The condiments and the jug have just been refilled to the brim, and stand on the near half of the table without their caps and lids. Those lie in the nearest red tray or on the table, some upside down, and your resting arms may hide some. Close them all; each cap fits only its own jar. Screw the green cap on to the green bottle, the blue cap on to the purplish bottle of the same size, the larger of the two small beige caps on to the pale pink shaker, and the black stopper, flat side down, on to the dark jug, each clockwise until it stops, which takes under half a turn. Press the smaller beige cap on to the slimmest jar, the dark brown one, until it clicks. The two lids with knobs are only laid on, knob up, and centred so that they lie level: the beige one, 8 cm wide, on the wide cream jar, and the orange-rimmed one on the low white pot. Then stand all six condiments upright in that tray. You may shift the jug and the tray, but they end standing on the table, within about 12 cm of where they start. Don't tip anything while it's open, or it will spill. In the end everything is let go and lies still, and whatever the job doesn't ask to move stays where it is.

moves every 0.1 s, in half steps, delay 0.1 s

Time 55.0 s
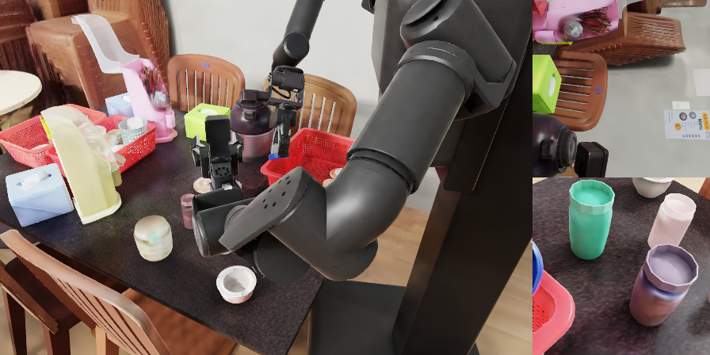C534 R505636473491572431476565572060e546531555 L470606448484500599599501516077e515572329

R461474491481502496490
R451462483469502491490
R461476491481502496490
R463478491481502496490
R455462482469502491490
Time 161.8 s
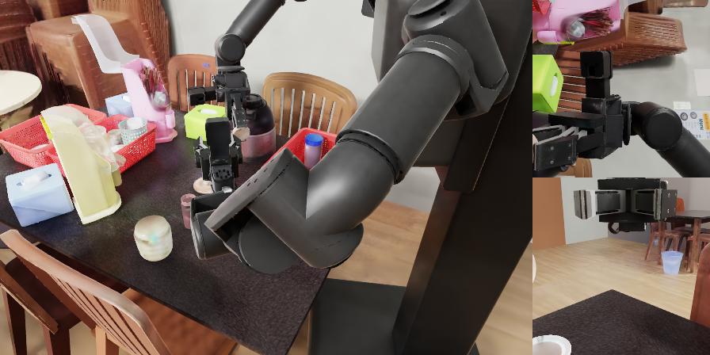C534 R482616468520528406491596526043e520537536 L470607447484500599599500516064e510567330

R457478477478504493490
R459480477480504495490
R478492487489502497490
R483494490491500496490
R481488488486502495490
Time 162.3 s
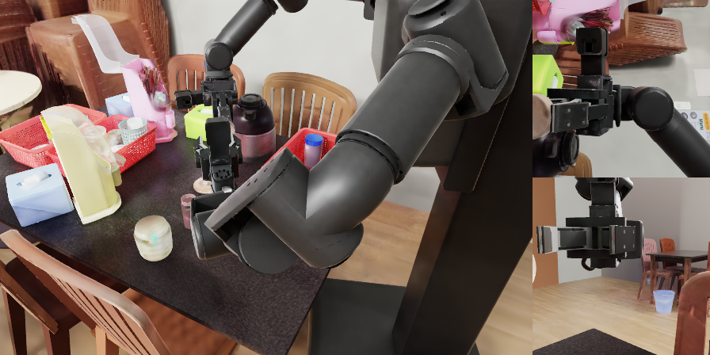C534 R474611464519512402496599511043e515542529 L470607447484500599599500516064e510567330

R480492486489502497490
R485494489491500498490
R487494491493500498490
R492496492495500497490
R492498494495502497490
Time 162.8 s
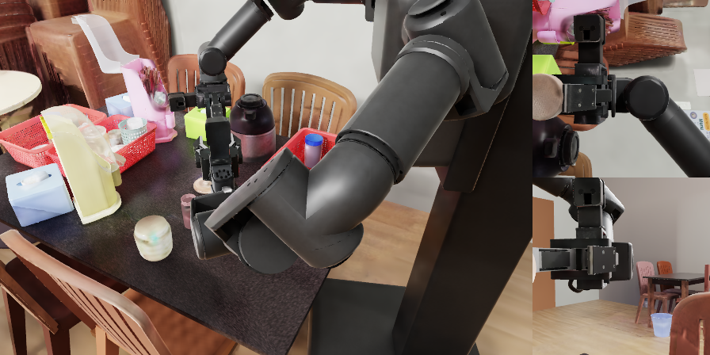C534 R470609462518504402498600504043e513545524 L470607447484500599599500516064e510567330

R492496494494502499490
R492496494494500499490
R492496494
R497500495
hold
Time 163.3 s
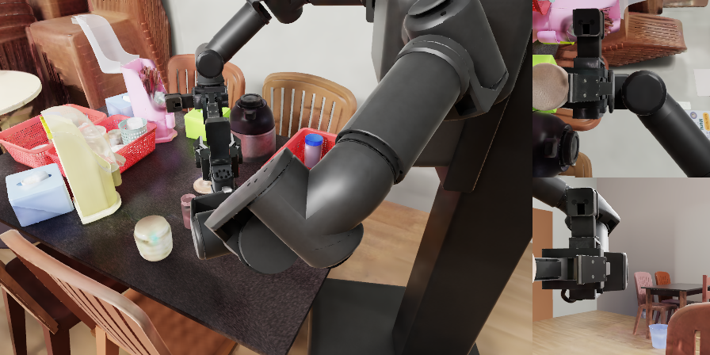C534 R468607461518500402499600500043e512547522 L470607447484500599599500516064e510567330

hold
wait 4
L494498526
L491498547
L493496539
L491498529
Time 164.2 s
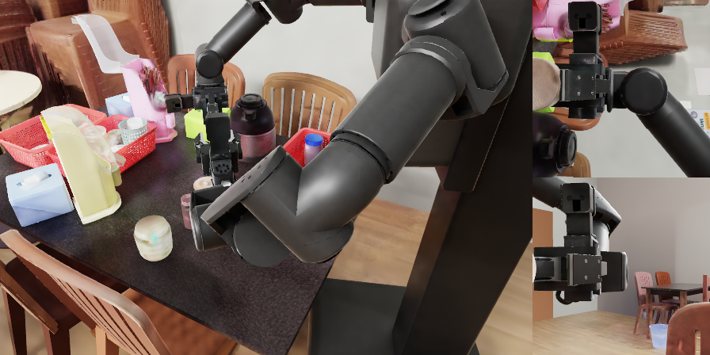C534 R468608461518500402499600500043e512547521 L470607454485500599599500515064e508569334

L489500530
L492496527
L491498521
L493498520
L495498520
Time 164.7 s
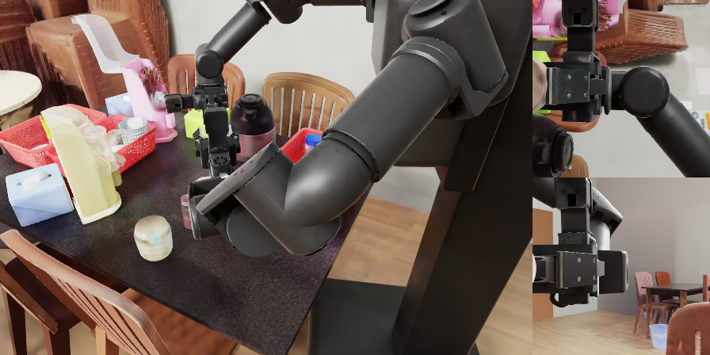C534 R468608461518500402499600500043e512547521 L469607459485500599599500515064e506570338

L494498510
L494498508
L492498510
L493498514
L493500512
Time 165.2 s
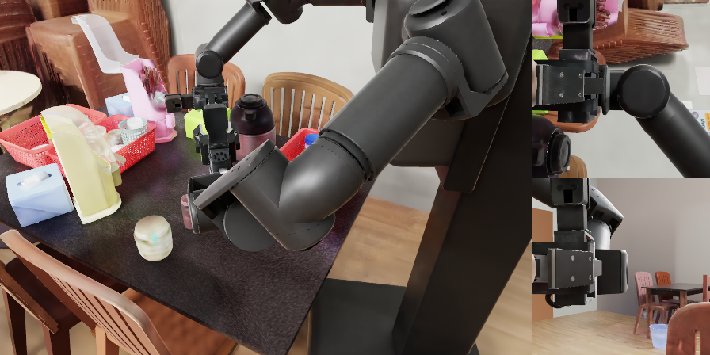C534 R468608461518500402499600500043e512547521 L468607463485500599599500515064e505571340

L494500510
L495498505500498500466
L497498503500498500466
L498498500500500500477
L498498500500500500487
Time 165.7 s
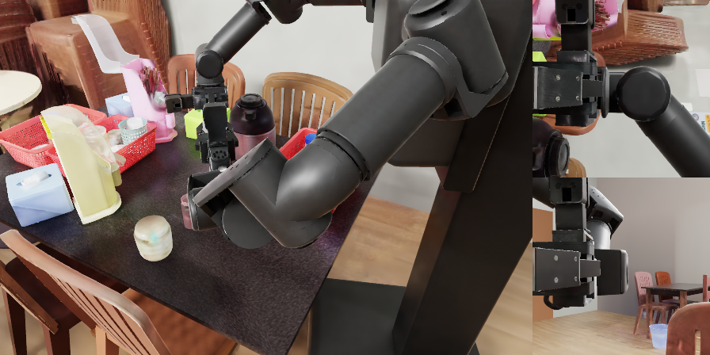C534 R468608461518500402499600500043e512547521 L467607464484500599599500516044e504571342

L498498500500500500487
L498498500500500502487
R500500500500500498518
R500500500500500498518
R496502528500500500514
R493502555
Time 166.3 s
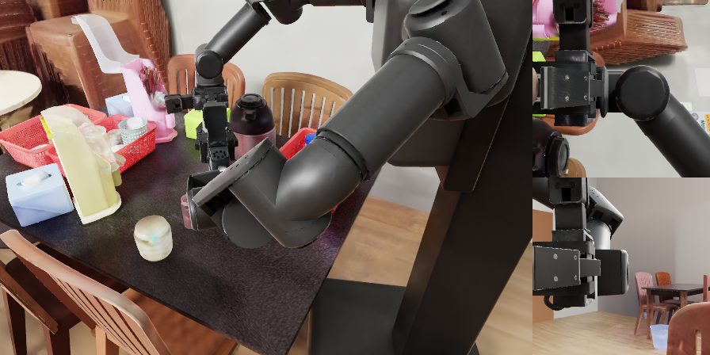C534 R467607463518499402499600499059e512546522 L467607464484500599599501516044e504571341

R517516560511500503500 L503502479
R541526552522498505500 L504504458
R531512536515498503500 L504508464
R536510520515498504500 L504512481496494491490
R556524517524498506500 L503514487492490485490
